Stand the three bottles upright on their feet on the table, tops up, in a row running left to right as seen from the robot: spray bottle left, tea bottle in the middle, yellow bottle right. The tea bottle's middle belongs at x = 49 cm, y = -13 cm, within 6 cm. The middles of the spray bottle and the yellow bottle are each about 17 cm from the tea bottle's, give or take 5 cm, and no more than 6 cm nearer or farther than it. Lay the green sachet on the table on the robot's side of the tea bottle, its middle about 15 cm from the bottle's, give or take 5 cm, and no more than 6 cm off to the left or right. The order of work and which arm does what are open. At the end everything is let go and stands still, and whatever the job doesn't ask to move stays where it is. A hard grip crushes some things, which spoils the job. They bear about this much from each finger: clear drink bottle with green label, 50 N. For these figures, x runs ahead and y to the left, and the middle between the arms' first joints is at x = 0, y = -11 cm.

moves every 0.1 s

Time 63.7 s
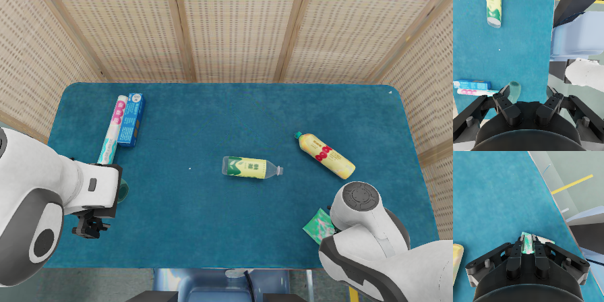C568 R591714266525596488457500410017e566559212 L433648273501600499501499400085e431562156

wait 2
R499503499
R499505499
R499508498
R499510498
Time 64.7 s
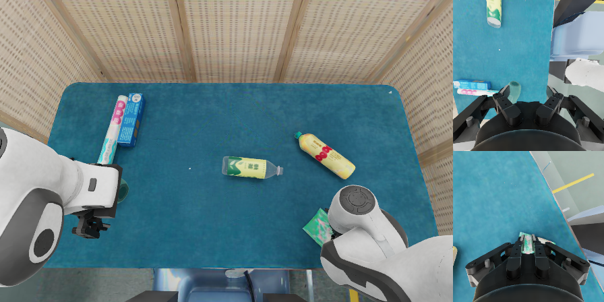C568 R591718265525596488457500410017e568560216 L433648273501600499501499400085e431562156

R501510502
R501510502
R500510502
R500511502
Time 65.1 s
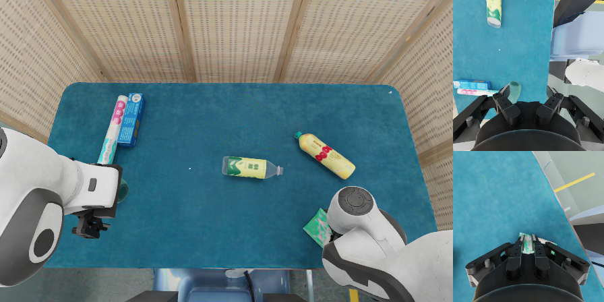C568 R591720265525596488457500410017e569561218 L433648273501600499501499400085e431562156

R500500500
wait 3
R493501500
R487504500
R479505499
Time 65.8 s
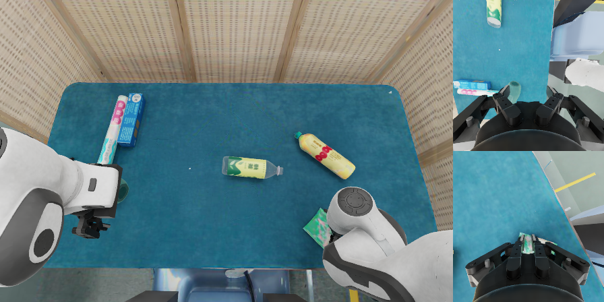C568 R591720266525596489457501410017e569561218 L433648273501600499501499400085e431562156

R472505497
R466506495
R462506493
R460506490
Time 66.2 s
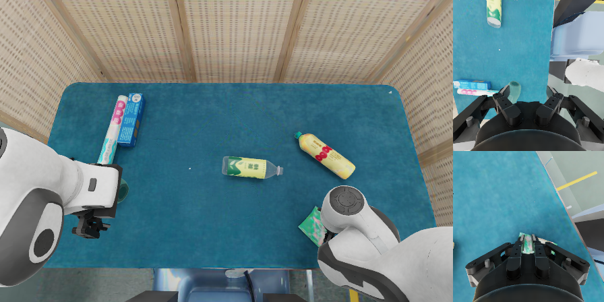C568 R587720267526596490457502410017e568561219 L433648273501600499501499400085e431562156

R456505487e487498500
R450505486
R448502484
R451501483497501502500
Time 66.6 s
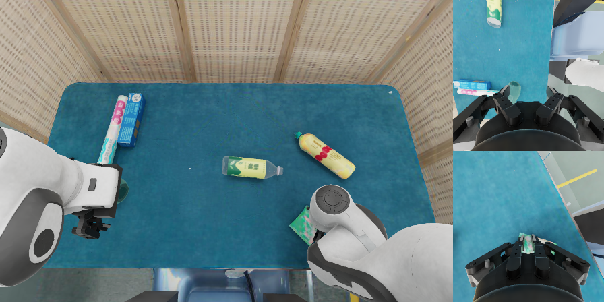C568 R578720268526596490457502410017e565561219 L433648273501600499501499400085e431562156

R455502482497501501500
R459502484
R454502484497501501500e485498498
R447502484
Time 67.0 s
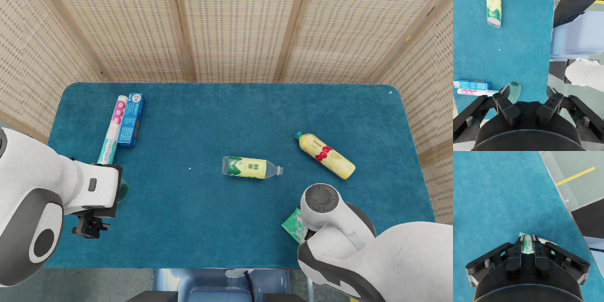C568 R571720268525596490457501410017e563561219 L433648273501600499501499400085e431562156

R451502485
R456502485e484498498
R451502485
R454503486
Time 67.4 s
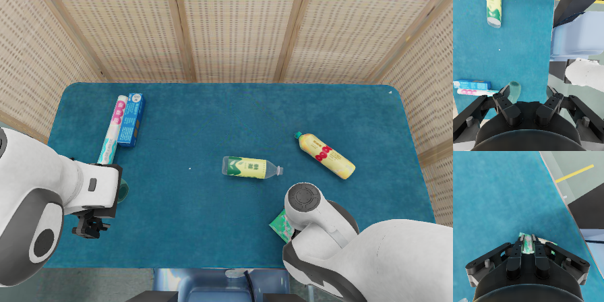C568 R561720268524596490458501409017e560561219 L433648273501600499501499400085e431562156

R461504487
R466504489
R467502490
R467504492
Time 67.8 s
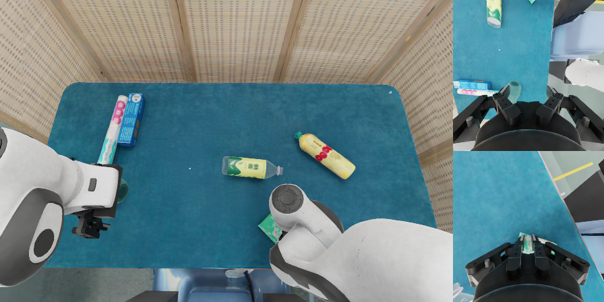C568 R552720268524597490458501409017e557561219 L433648273501600499501499400085e431562156

R466504493
R467505495
R466506495
R468507496498502499500
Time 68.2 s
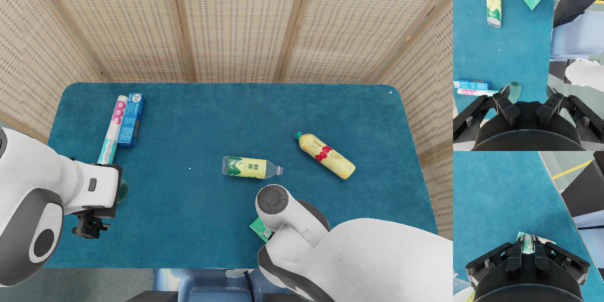C568 R544720268524597490458502409017e554561220 L433648273501600499501499400085e431562156

R468509497497502499500
R468509497497502499500
R466510497497501500500
R464512496497501500500
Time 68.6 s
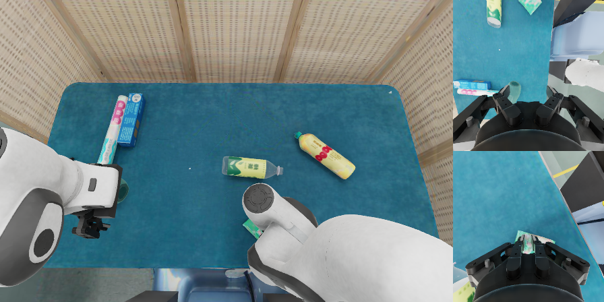C568 R538719269526596491458503409017e552561221 L433648273501600499501499400085e431562156

R463511495497502501500
R462511495496502501500
R461512495496502501500
R461512495496501501500
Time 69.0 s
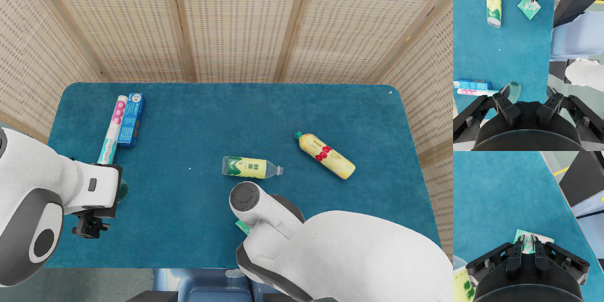C568 R531719270526596491458503409017e550562223 L433648273501600499501499400085e431562156

R461512494496501501500
R460511494496502501500
R460511493496502501500
R460512493496502501500
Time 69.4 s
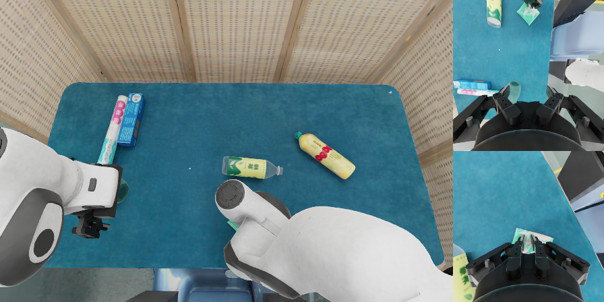C568 R523719271526596491458503409017e548563225 L433648273501600499501499400085e431562156

R461512493497502501500
R461512493497502501500
R462513493496502502500
R469513492496501502500
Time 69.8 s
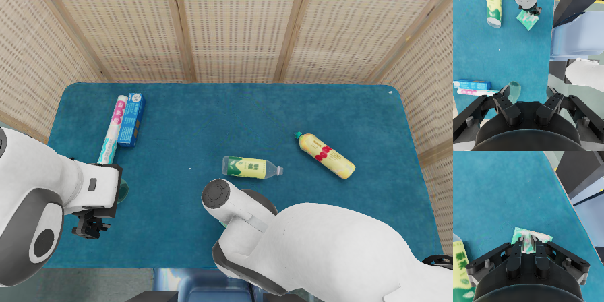C568 R515719272526596492458503409017e546565227 L433648273501600499501499400085e431562156

R471514492496501501500
R472514491496502501500
R471514491496502501500
R473513491496502502500
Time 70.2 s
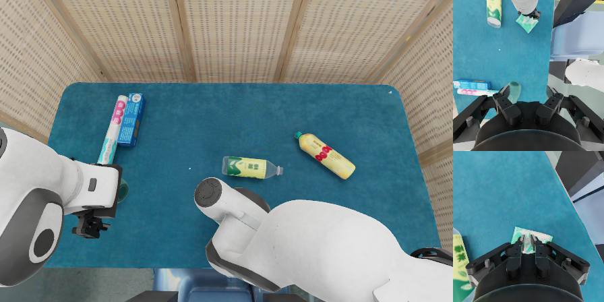C568 R512719272527596492458504409017e545566228 L433648273501600499501499400085e431562156

R474515490496502502500
R475514490496502502500
R475513490496502502500
R473512490496502502500
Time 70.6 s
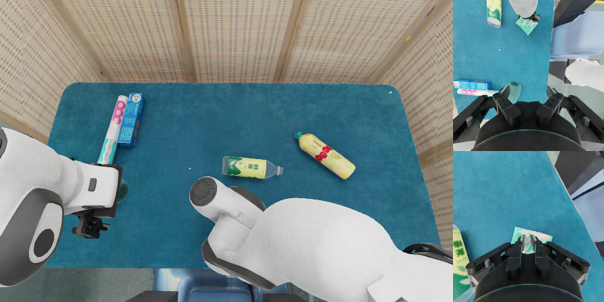C568 R509719273526596492458504409017e544566229 L433648273501600499501499400085e431562156

R474512489496501502500
R478512489496501501500
R481511489496502501500
R483510489496502501500
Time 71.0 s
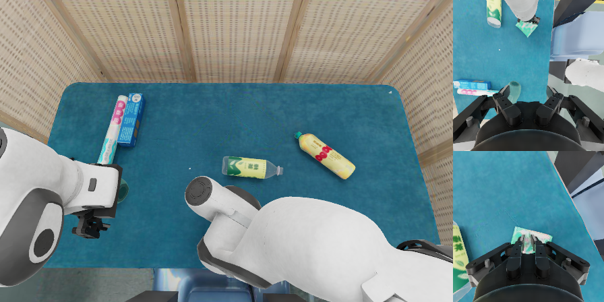C568 R506719273526596491458503409017e543567229 L433648273501600499501499400085e431562156

R484510489496502501500
R500500500500500500500
R500500500
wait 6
R497487501500500500540 L487503506500501499500
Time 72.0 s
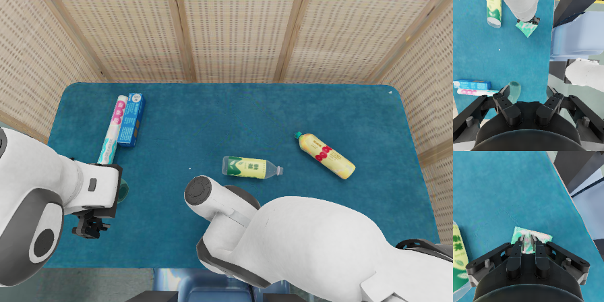C568 R506719273526596491458503409017e543567229 L432648273501600499501499400085e431562156

R493474503499500500540 L474505512500503498500
R493462507500499501540 L461508518500504498500
R495452509500497501540 L452510522500505498500
R501445511501496501540 L448512525499505498500
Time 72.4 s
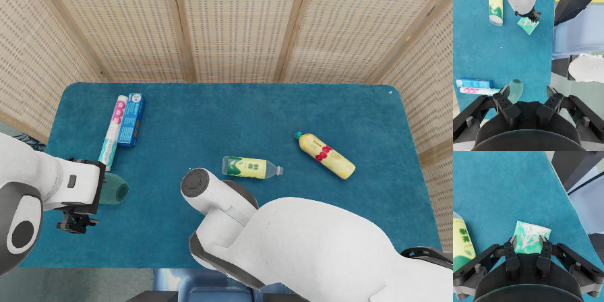C568 R502713276523597490457501410058e544565227 L424649277505600501498501400085e429561159

R506453507501496500533 L459510521498504499500
R516461513502495503521 L460511522498504500500
R524469518503493505509 L459510523498505500500
R530474523503492508500 L454511524499505500500
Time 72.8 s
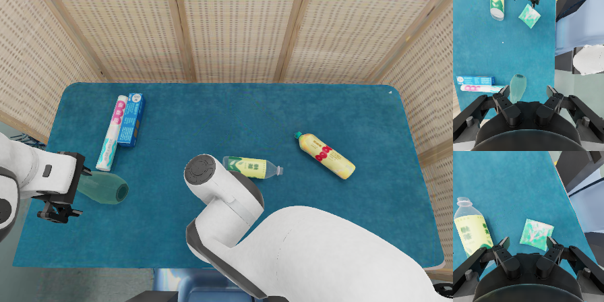C568 R504704283519598493460501408085e545561220 L413652282508600500494501400085e428558167

R528480518503493507500 L459510520499504500500
R529482519503492508500 L457510520498504500500
R529482520504492509500 L456511521498505500500
R530481523504491510500 L452511523498506500500
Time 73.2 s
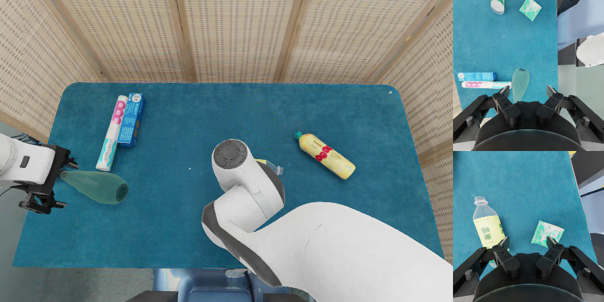C568 R511701292509600496466499406085e549560218 L402654287510599500491501400085e426556176

R526483517504492508500 L459510520499505500500
R527482518504492508500 L458511521498505499500
R526482519504491509500 L458511522499505499500
R528480523504490510500 L455511525499505498500
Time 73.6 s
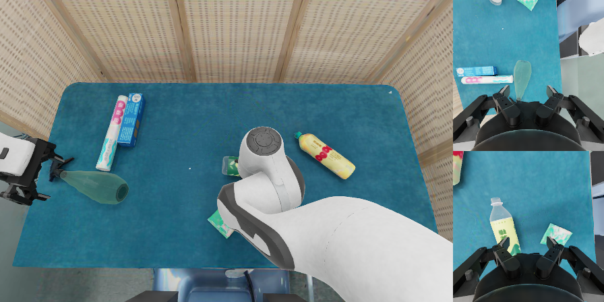C568 R519698300498600499472499404085e552560218 L390656291510599499486500401085e424555185

R524482519504492508500 L463510522499504497500
R523483522503492508500 L462511523499504497500
R521484524503491509500 L461512523499504496500
R520486526503491511500 L460512523499504496500
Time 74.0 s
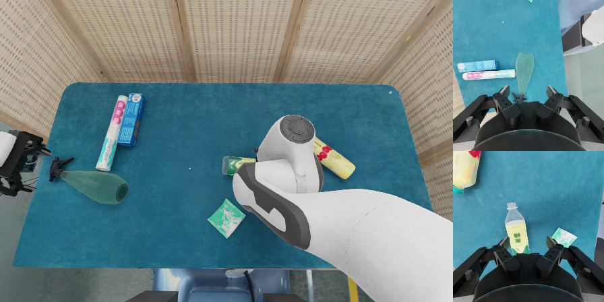C568 R527695308489599502479500402085e554560218 L380658297512599499482501402085e422555196

R517489524502492510500 L463511520498504497500
R511500518501492508500 L468510517498503497500
R503508512499493507500 L474508515497503497500
R497513508499494507500 L479506513498503496500
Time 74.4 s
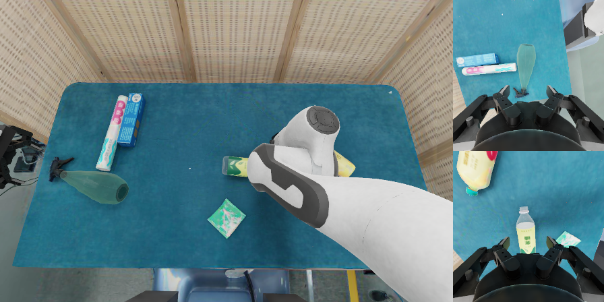C568 R533694314482598504484501401085e557561221 L370660301513599498479501402085e421557206

R495513506499495506500 L482505511498503496500
R495510506500495505500 L485504509498502497500
R496507507501495505500 L487504507498502497500
R496505506501496505500 L489504506499501497500
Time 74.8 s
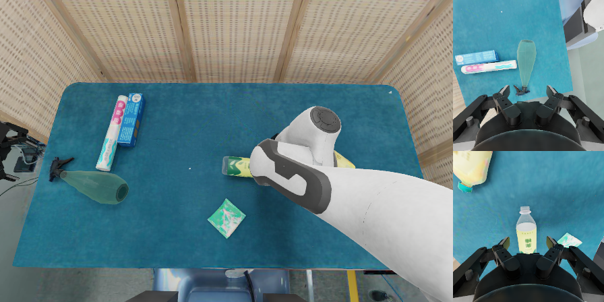C568 R533699315478598502486499401085e559563225 L366661303514599497477500403085e420558211

R496504506501496504500 L489504506499501497500
R496504506501496504500 L489504505499501497500
R495503506501496504500 L490504505499502497500
R495501504501497503500 L493503504499501497500
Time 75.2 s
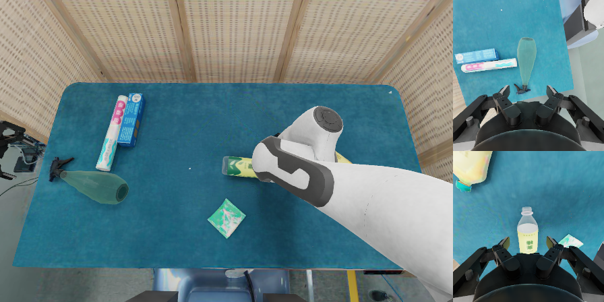C568 R533700316476597502488499401085e560564227 L364661304514599497476500403085e419559213

R494499503501497503500 L495503503499501497500
R494498502501497502500 L497502502499501497500
R494497502501497502500 L498502502499501497500
R494496502501498502500 L498502501499501497500
